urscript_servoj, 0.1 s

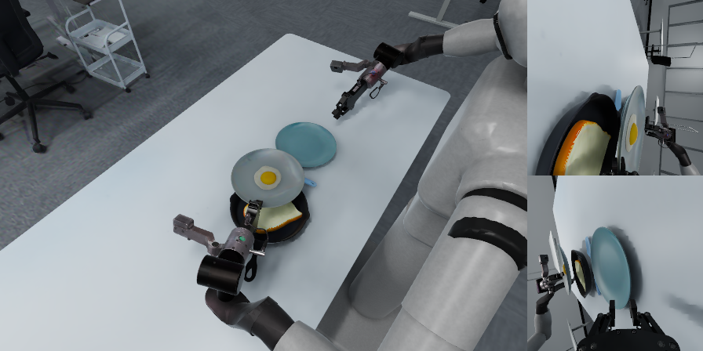R joints 35 70 -62 -76 116 56 27, 398 -263 67, 22 83 -51, -13 -49 -86, 21. L joints 1 54 12 -91 -126 60 4, 389 200 90, 32 -85 -41, 15 -38 91, 3. Camera 127 537 788, 35 -48 -80, -81 -59 0
servoj([0.6052, 1.2262, -1.0813, -1.3319, 2.0274, 0.9716, 0.4757]) # right
rq_move(179) # right
servoj([0.0226, 0.9484, 0.2101, -1.5912, -2.1927, 1.0527, 0.0688]) # left
rq_move(245) # left

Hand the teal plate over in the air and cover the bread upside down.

servoj([0.5982, 1.2036, -1.0868, -1.3047, 2.0018, 0.9650, 0.5027]) # right
rq_move(182) # right
rq_move(255) # left
